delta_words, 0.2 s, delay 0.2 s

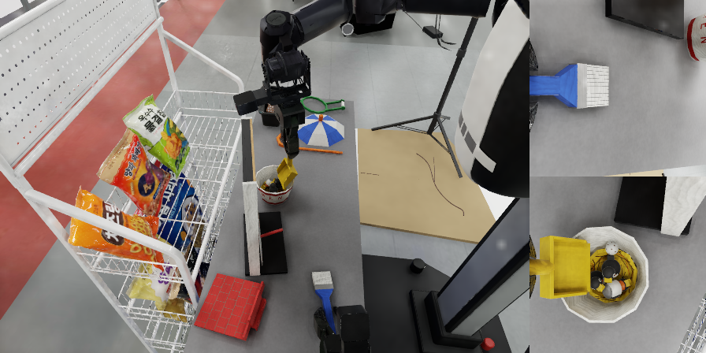R 65 601 675, 7 100 1, -28 1 96, 14. L 139 750 307, -4 58 81, 100 0 5, 30. Camera 763, -1 71 70, 100 1 0

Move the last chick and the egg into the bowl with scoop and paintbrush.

R right 4 up 6 away 5 tipleft 2 close 14 L up 7 tipaway 0 open 1
